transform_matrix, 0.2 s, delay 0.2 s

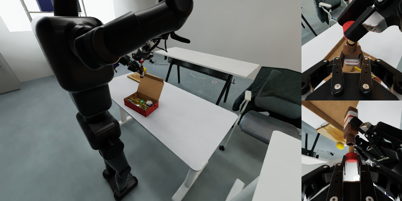R 381 68 349, 36 68 -64, -89 46 0, 23. L 380 70 269, 53 -63 -56, -77 -64 0, 37. Camera -128 -590 602, 55 60 -58, 74 -67 1
right matrix: -0.294 -0.887 0.355 0.381 -0.564 0.461 0.685 0.068 -0.771 0.001 -0.636 0.349; gripper: 0.023
left matrix: 0.360 -0.766 0.532 0.380 -0.431 -0.643 -0.633 0.070 0.827 -0.001 -0.562 0.269; gripper: 0.037

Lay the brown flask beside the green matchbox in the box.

right matrix: -0.300 -0.885 0.356 0.382 -0.565 0.465 0.681 0.066 -0.769 0.003 -0.640 0.337; gripper: 0.000
left matrix: 0.359 -0.766 0.532 0.380 -0.431 -0.642 -0.634 0.070 0.828 -0.001 -0.561 0.269; gripper: 0.000
